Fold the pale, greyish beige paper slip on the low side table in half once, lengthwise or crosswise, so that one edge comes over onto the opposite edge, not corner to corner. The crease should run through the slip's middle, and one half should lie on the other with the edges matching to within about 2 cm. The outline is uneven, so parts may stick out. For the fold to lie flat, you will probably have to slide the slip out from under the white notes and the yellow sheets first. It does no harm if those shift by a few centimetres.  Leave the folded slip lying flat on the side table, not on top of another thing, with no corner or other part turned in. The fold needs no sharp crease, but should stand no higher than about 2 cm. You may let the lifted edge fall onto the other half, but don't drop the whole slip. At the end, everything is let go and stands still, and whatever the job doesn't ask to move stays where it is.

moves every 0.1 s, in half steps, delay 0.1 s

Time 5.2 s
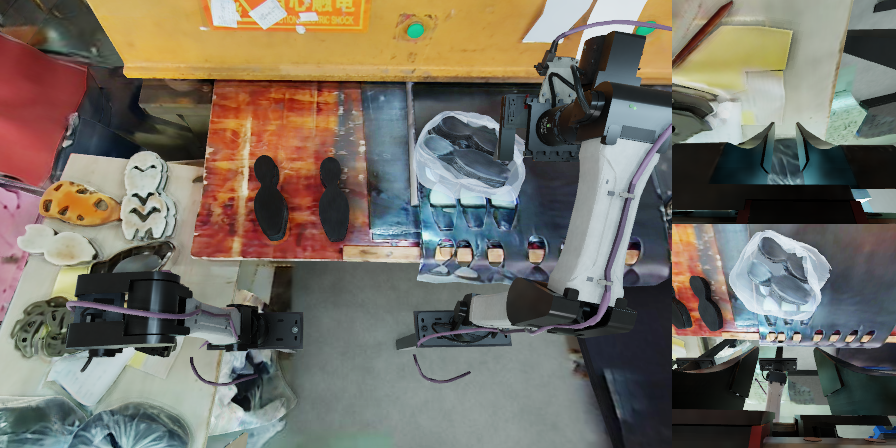C571 R582654341499588547600502499087 L404749264511599512595493471032

L461564462477512524500
L457552467480508525500
L456534475485506523500
L464522480487504520500
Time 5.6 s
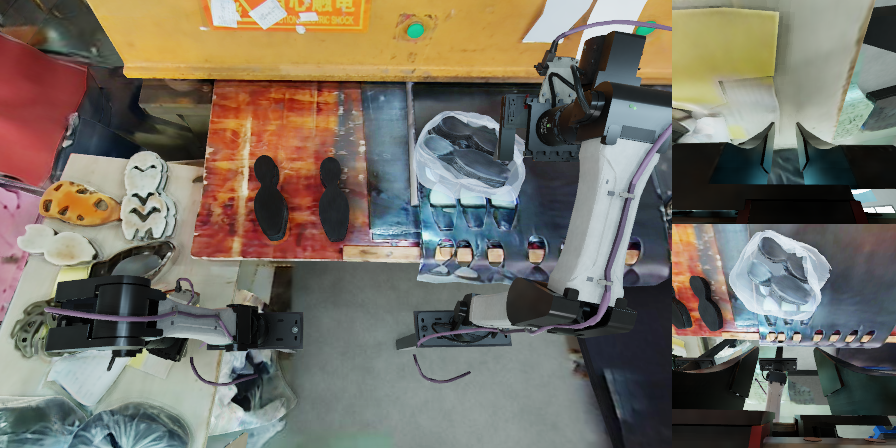C571 R582654341499588547600502499087 L403759261508599507594495467032

L470510484489504515500
L477504485490504513500
L482500486491502510500
L484498487490502508500
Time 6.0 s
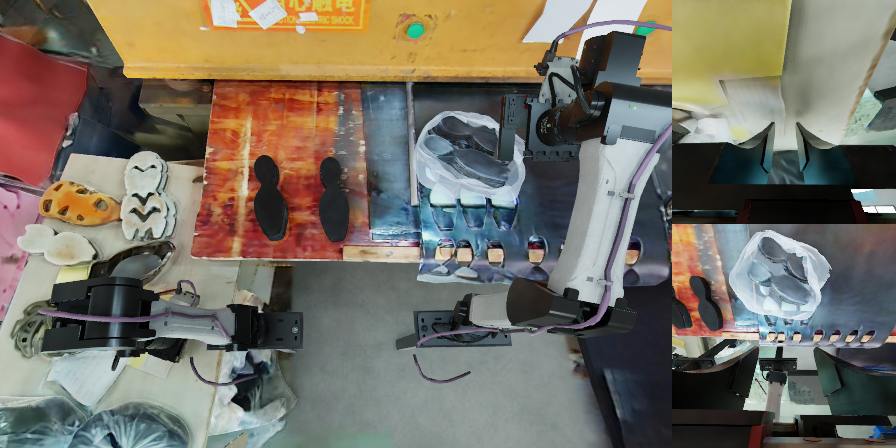C571 R582654341499588547600502499087 L401761261504600505594498467032

L486498486492502507500
L488500485492502507500
L491500488494502507500
L493500494495502504500
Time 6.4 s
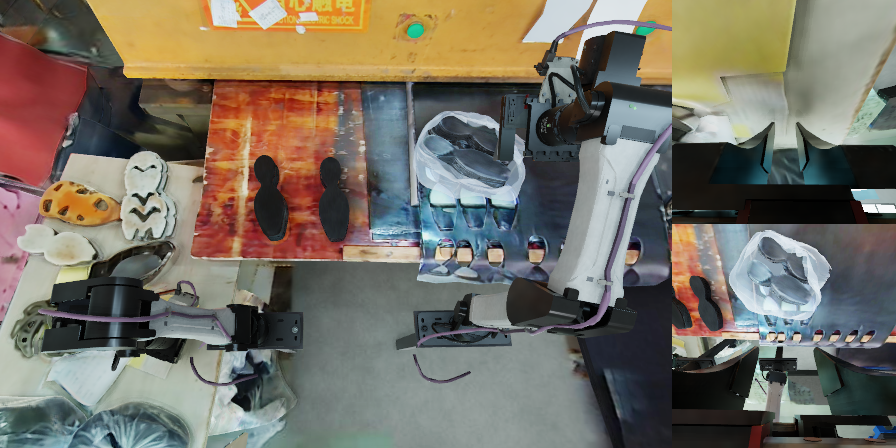C571 R582654341499588547600502499087 L400761260502600503594500466032

L496500495
hold
hold
hold
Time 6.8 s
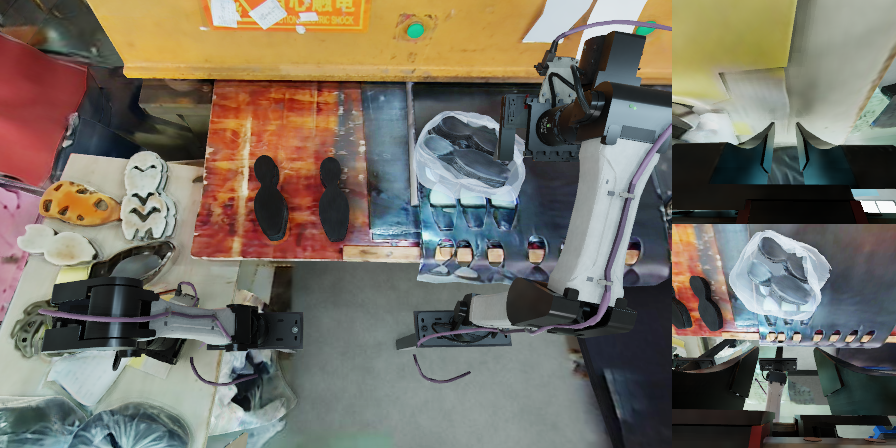C571 R582654341499588547600502499087 L399760259500600502594500466032

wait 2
L503506501
L503514501
L501518502
L498516501
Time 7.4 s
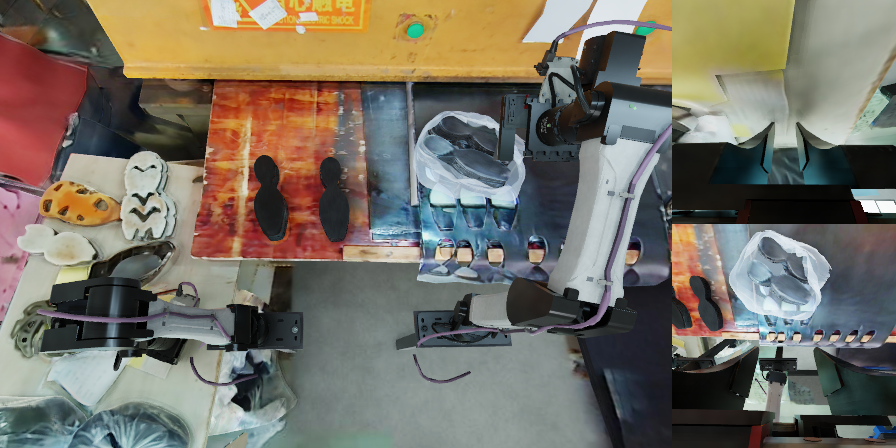C571 R582654341499588547600502499087 L400762259502600502594499466032

L496510501
L494508500
L494506500
L494506500
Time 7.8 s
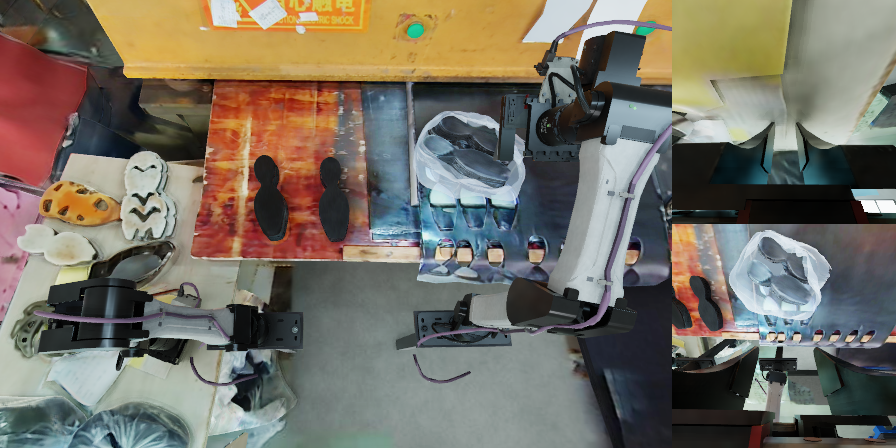C571 R582654341499588547600502499087 L400763259502600501594499465032

L494506500
L494506500
L494506502
L494506502
L494506500
L494506500
L494506500
L494506502
L494506502
L494506500
L494506500
L494510500
L494514500
L494514502
L496514501
L496514501
L496514501
L496514501
L496514501
L498514501
L496512501
L496514501
L498514501
L496512501
L496512501
L496514501
L496502501501498502494
L498490501501498502494
L498490501
L500492500
L500492500
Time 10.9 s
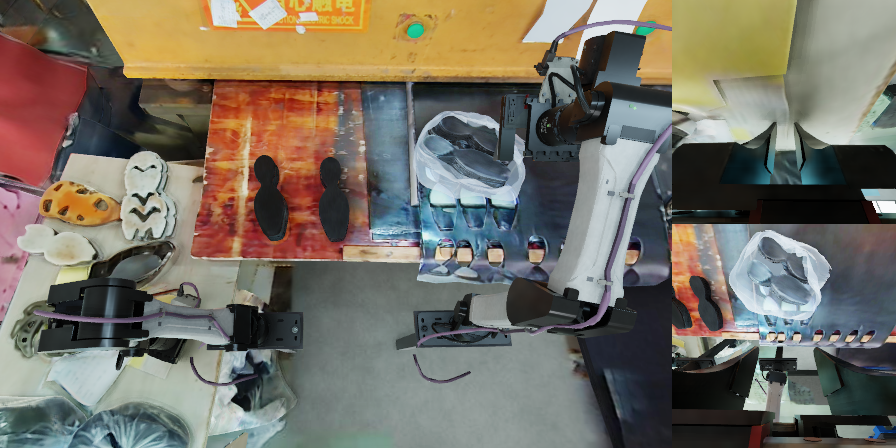C571 R582654341499588547600502499087 L400763259501600502594500465026

L500492500
L500492500
L500492500
L500492500
L500492500
L500492500
L502494499
L504498500
L504500500
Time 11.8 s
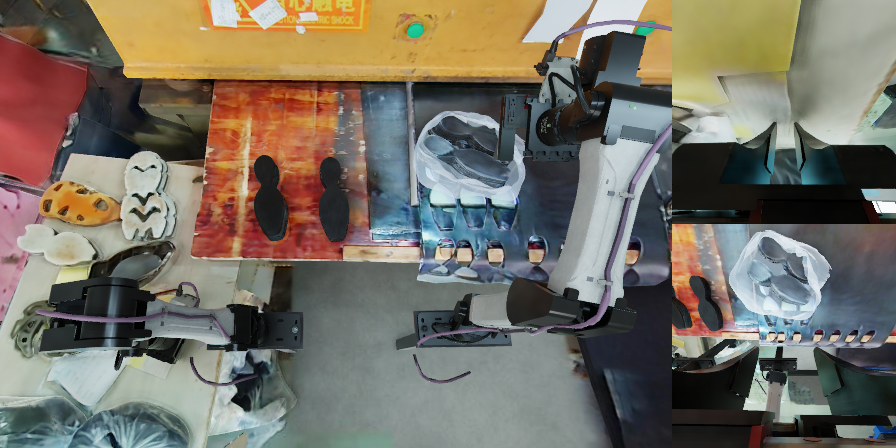C571 R582654341499588547600502499087 L399762259500600502594501465026

hold
hold
hold
L500500500500500500474
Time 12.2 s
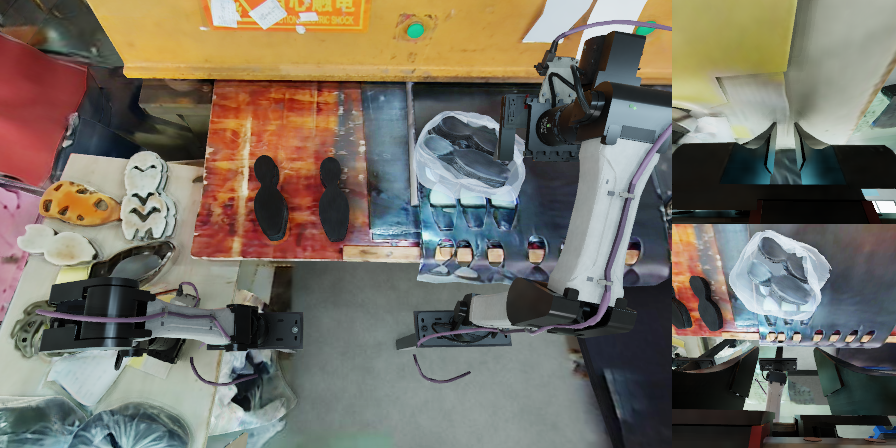C571 R582654341499588547600502499087 L400762259501600502594500466026

L500500500500500500474
L500500500500500500487
L496500500500500500492
L496500500500500500492
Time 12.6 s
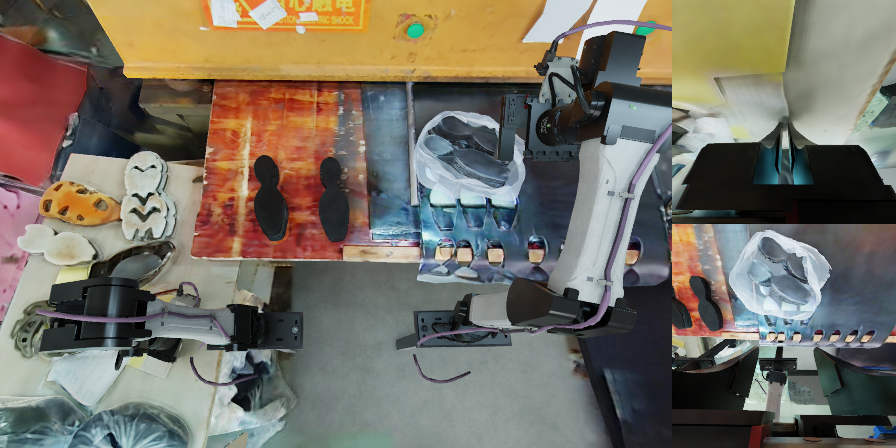C571 R582654341499588547600502499087 L400762259501600502594499466008

L496500500500500500492
hold
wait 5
L497498497501492502492
L497496493501484502492
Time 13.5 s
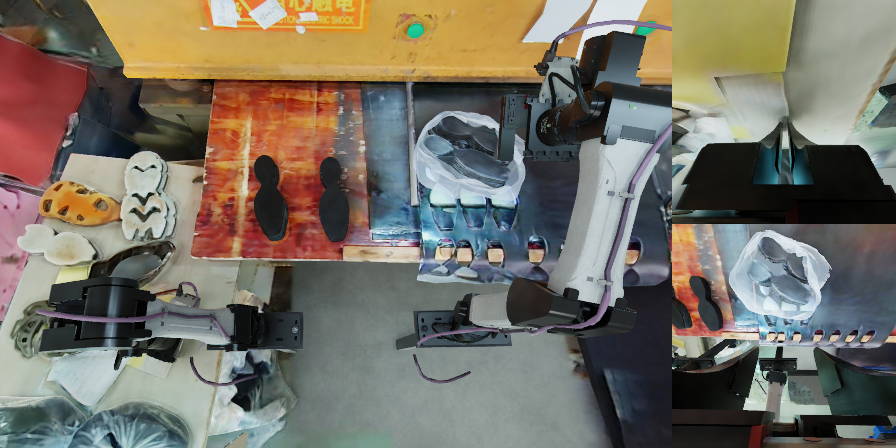C571 R582654341499588547600502499087 L400762259502600502594499466008

L502496484501470502492
L506494478498458501492
L526492473500454500492
L547492471499454498492
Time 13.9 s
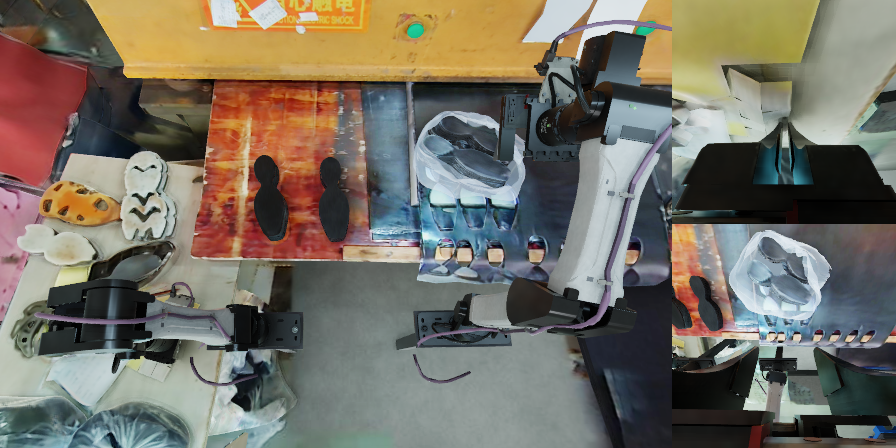C571 R582654341499588547600502499087 L399761257500600502598501480008

L574488471499466498492
L597488475499478496492
L589472480499490496492
L564458481
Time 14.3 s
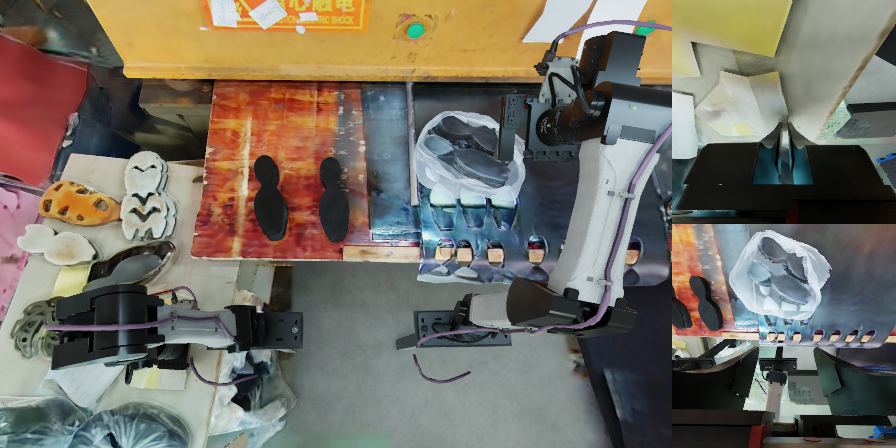C571 R582654341499588547600502499087 L412759253502600503600498496008

L538428487
L535410495499506498492
L525406503499508492492
L522412506501508487492
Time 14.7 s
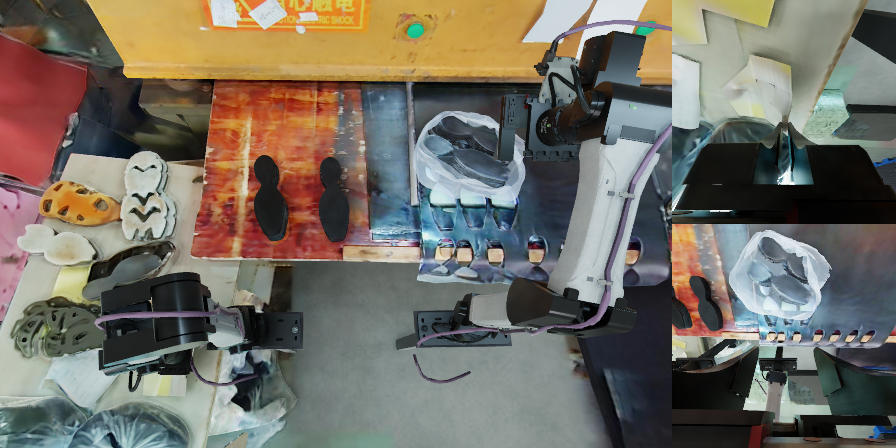C571 R582654341499588547600502499087 L412745251494600501600506498008

L511434506502506484492
L507452506503506486492
L511478506501506487492
L511490506501506491492
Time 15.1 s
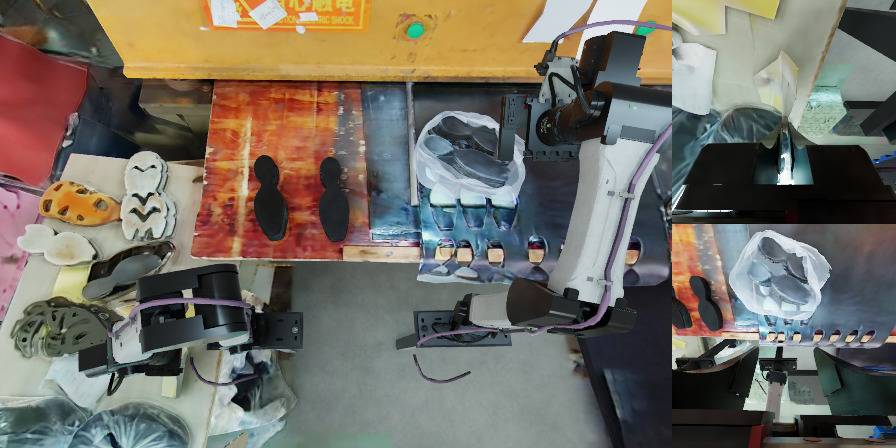C571 R582654341499588547600502499087 L412736251498600502600502498008

L507496506500506494492
L501496504499506498492
L496496501
L494496500
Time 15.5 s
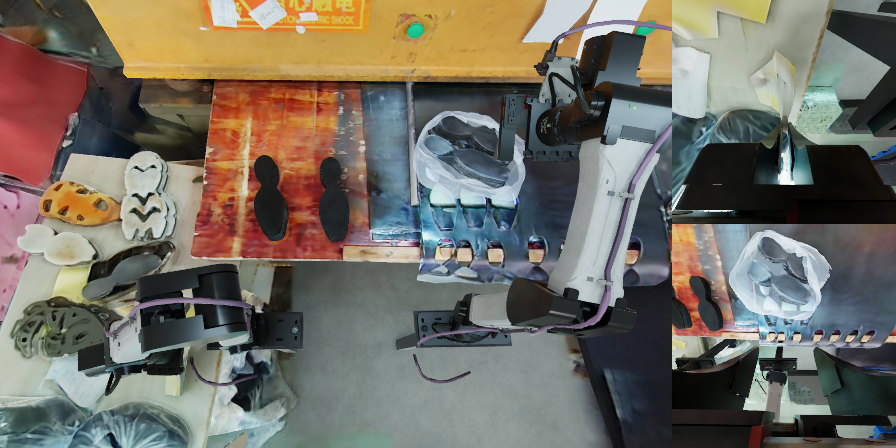C571 R582654341499588547600502499087 L413736251501600503600499498008

L494496500
L494498500
L493498498
L495498498
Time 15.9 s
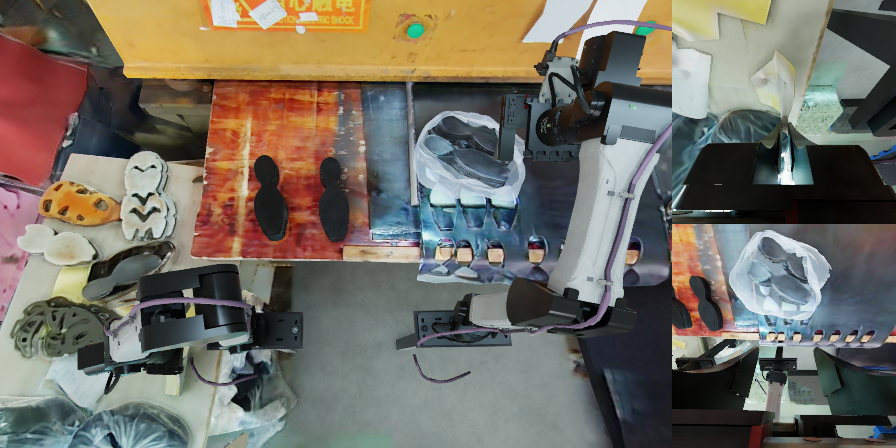C571 R582654341499588547600502499087 L413735252501600502600499496008

L497498499
L497500499
hold
hold
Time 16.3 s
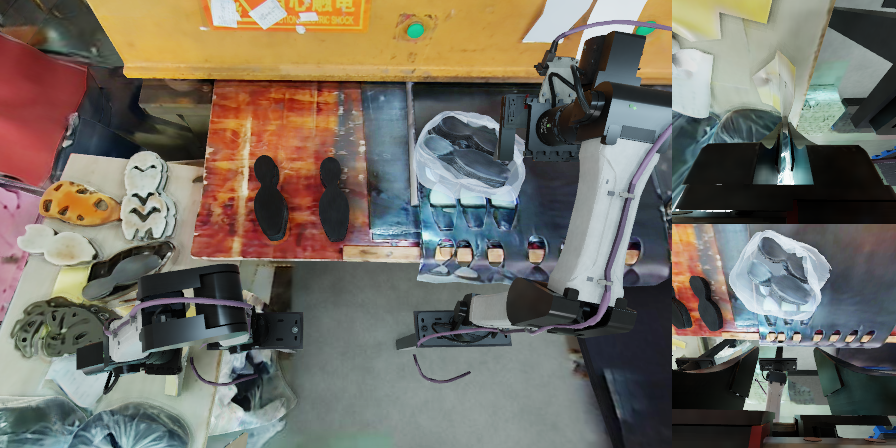C571 R582654341499588547600502499087 L412735251500600502600500495008

hold
L489502500
L477502501
L460510501
L452524504
L449548503
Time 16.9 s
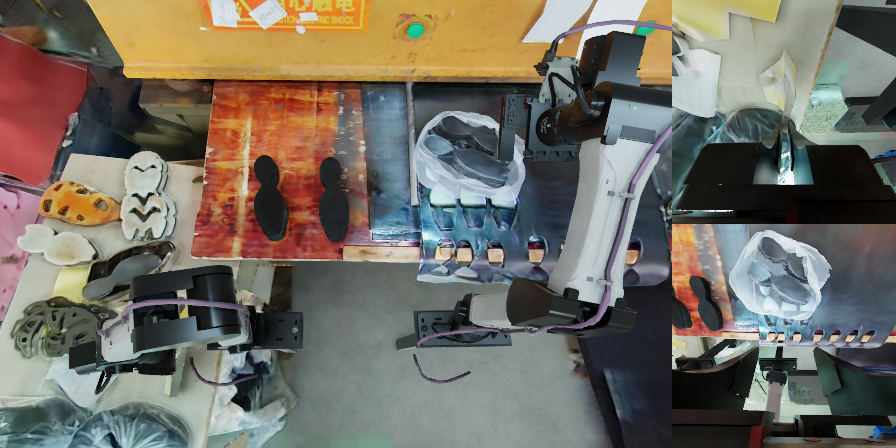C571 R582654341499588547600502499087 L408735252501600502600499493008

L447564502499494503492
L450574498498492505492
L450578498498492507492
L449570496497492510492
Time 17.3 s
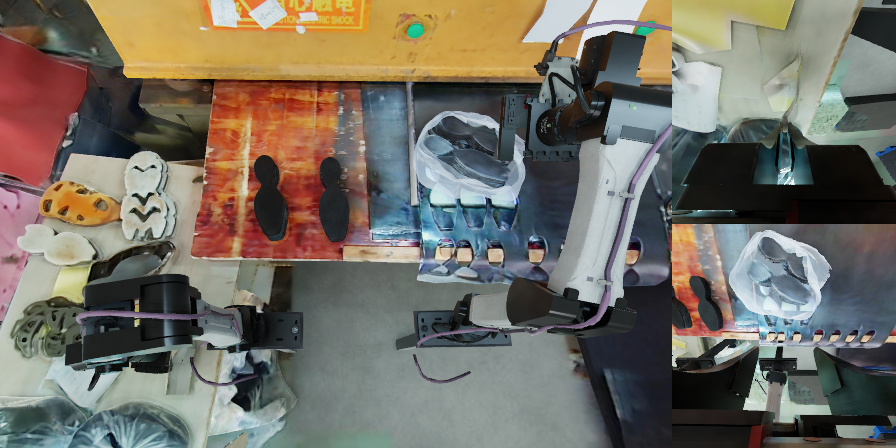C571 R582654341499588547600502499087 L403745252505600502600495492008

L447562497498492512492
L450546498498494512492
L452536499499494509492
L468524500498494507492
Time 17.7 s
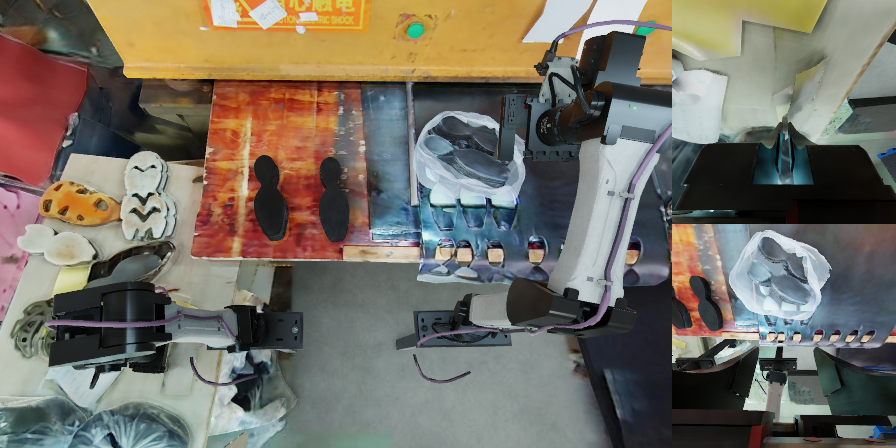C571 R582654341499588547600502499087 L397752252503600502600497492008

L481518501500492504492
L496514501501492502492
L500514500500492500492
L500514500500494500492
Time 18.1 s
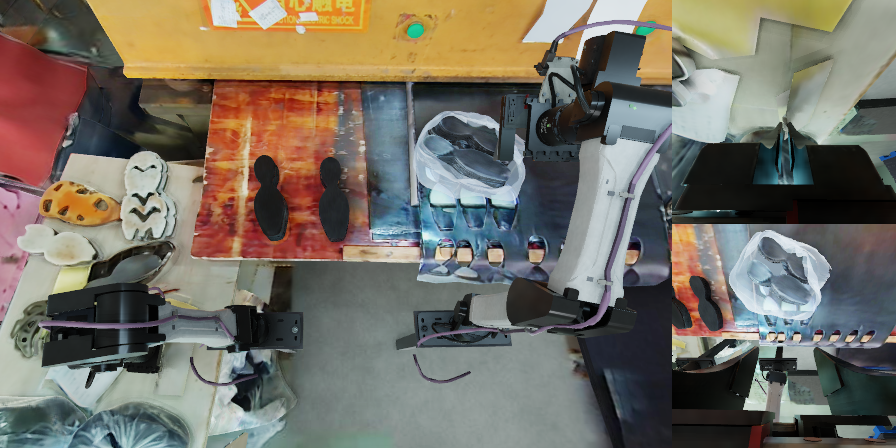C571 R582654341499588547600502499087 L394753252501600501600499493008

L501514502500494500492
L503512501
L501508502
L500504500
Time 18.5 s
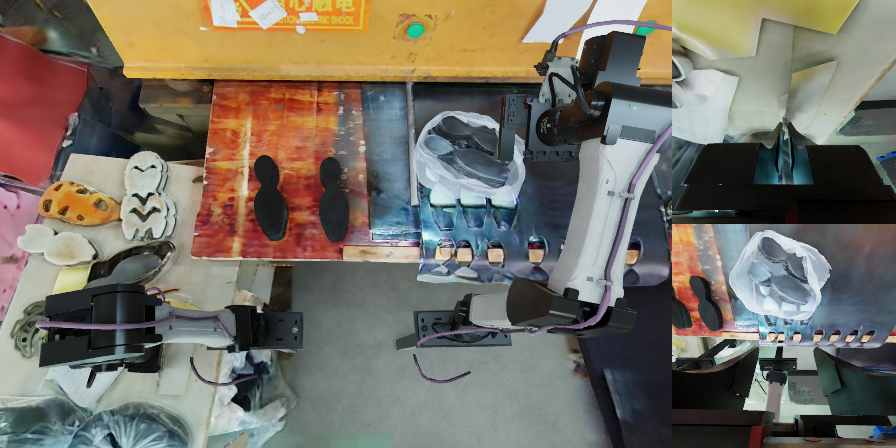C571 R582654341499588547600502499087 L394754252501600501600499495008

L503504501
L504502500
L504502500
L504502500
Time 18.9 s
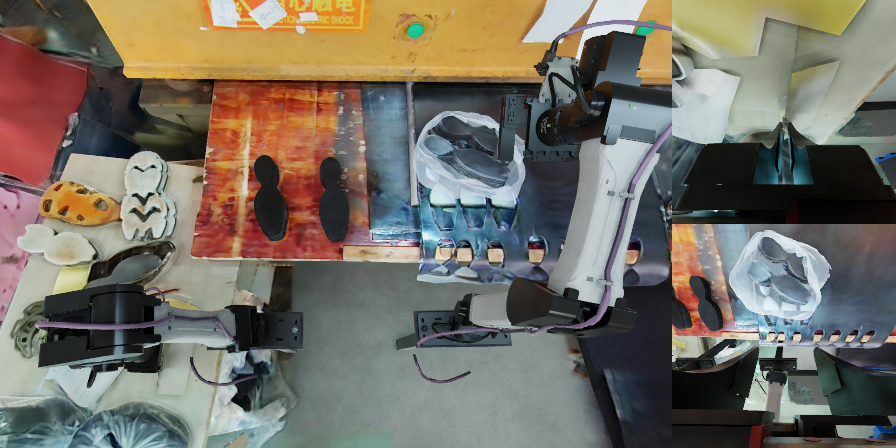C571 R582654341499588547600502499087 L394755252500600501600500496008

L504502500
L504502500
L504500500
L504500500
L504500500
L504500500
L498504501500500500514
L490506502500500500514
L479508502500500500512
L466508501
L452500499
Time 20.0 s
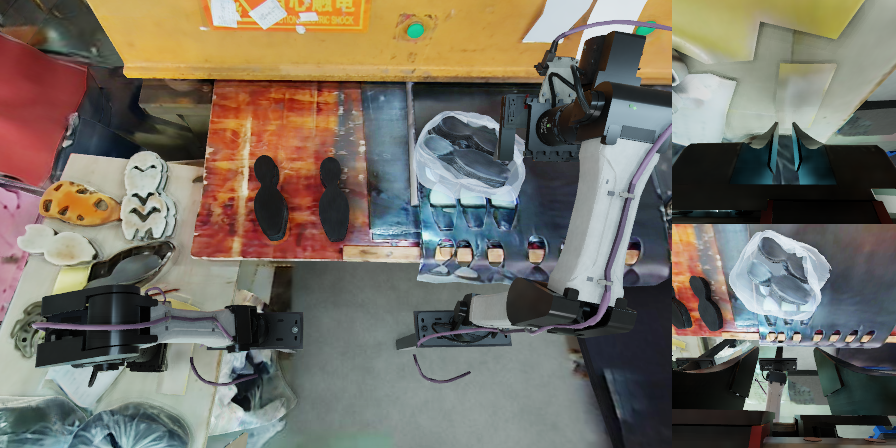C571 R582654341499588547600502499087 L394756252502600502600498495021

L452496499
L470464501501498502518
L491436504500498500518
L518406508501498497512
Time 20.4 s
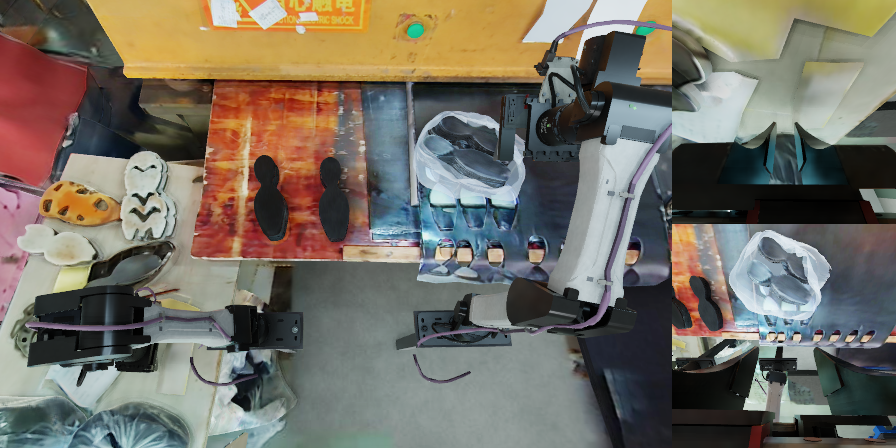C571 R582654341499588547600502499087 L388755252501600501600500495039

L529382512
L537394511
L553422514502498493500
L554460511502498488500
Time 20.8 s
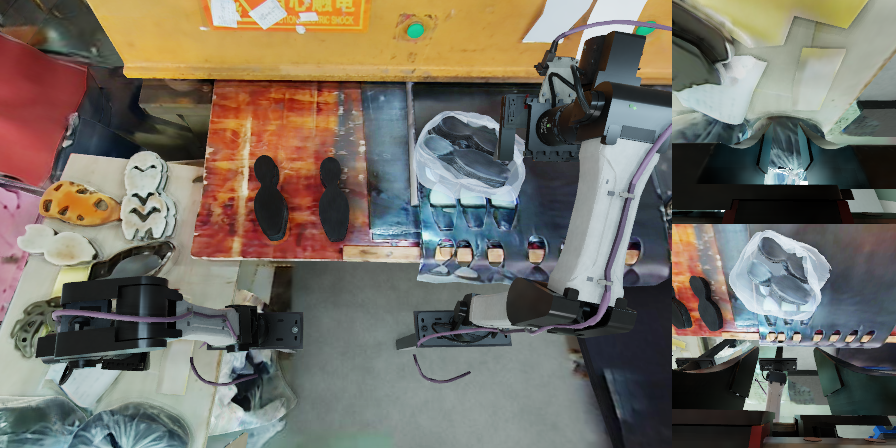C571 R582654341499588547600502499087 L389739253495600501600505494039

L546482508502498488500
L532488505501498491500
L520488503
L516486502
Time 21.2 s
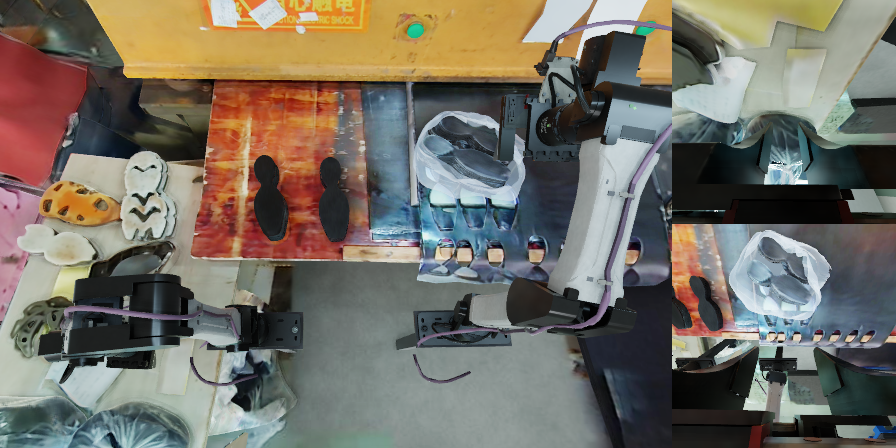C571 R582654341499588547600502499087 L393739254500600501600501494039

L513486501
L512488502
L507492502
L504498500
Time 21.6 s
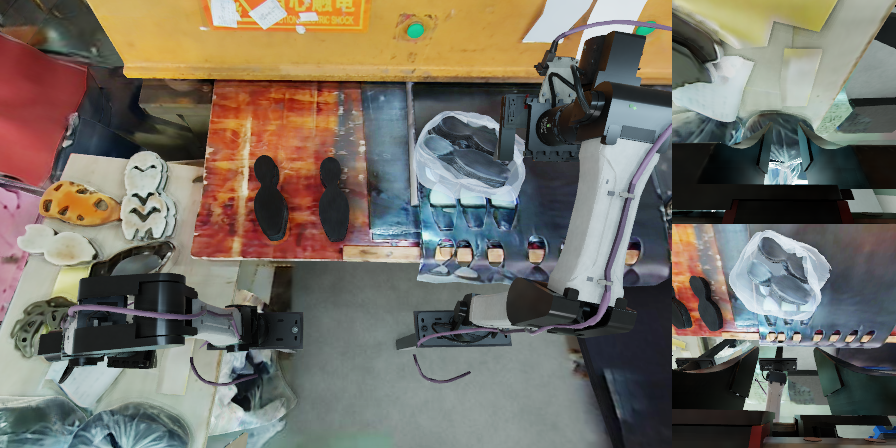C571 R582654341499588547600502499087 L394737254500600501600500495039

L503500501
hold
hold
hold
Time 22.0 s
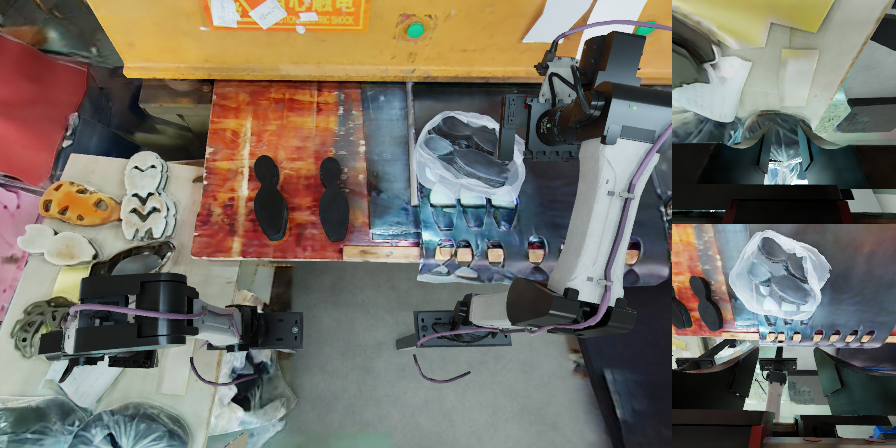C571 R582654341499588547600502499087 L395737255501600501600499495039

hold
hold
hold
hold
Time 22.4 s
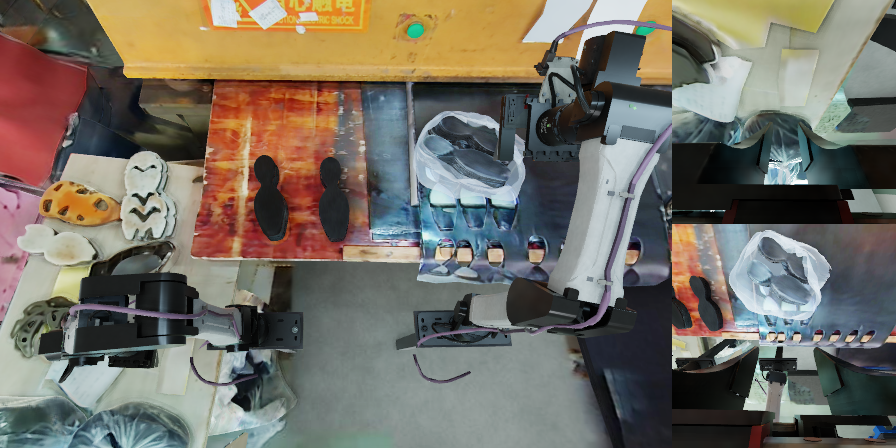C571 R582654341499588547600502499087 L395737255501600501600499495039

hold
hold
hold
hold
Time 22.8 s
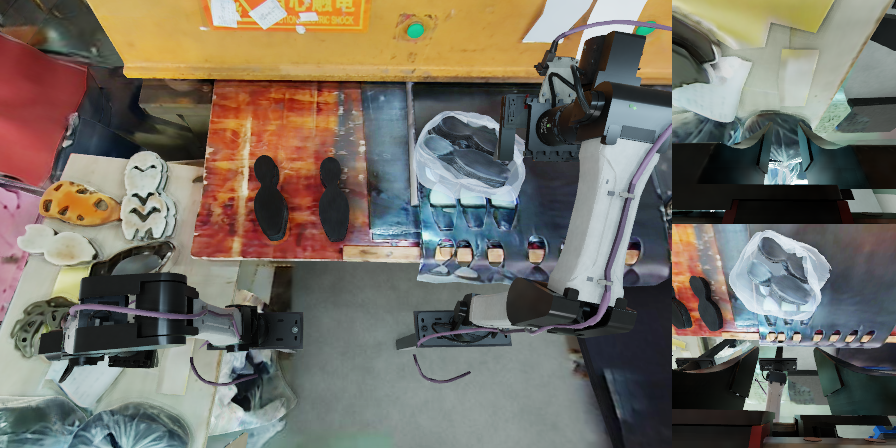C571 R582654341499588547600502499087 L395737255501600501600499495039

hold
hold
hold
hold
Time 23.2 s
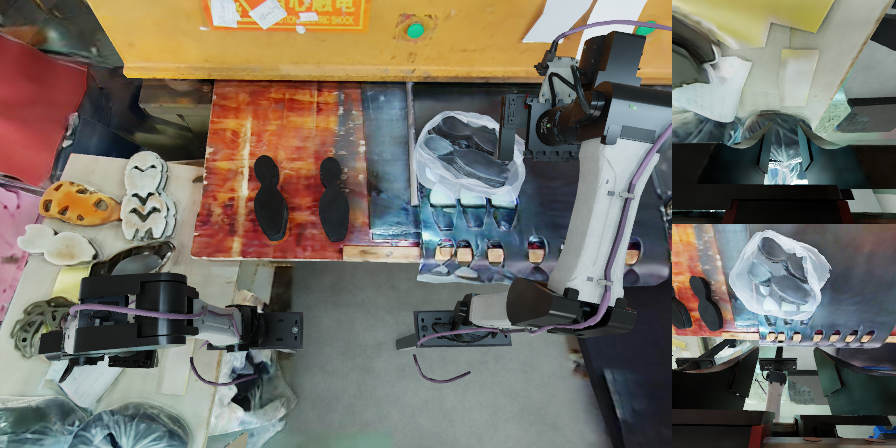C571 R582654341499588547600502499087 L395737255501600501600499495039

done
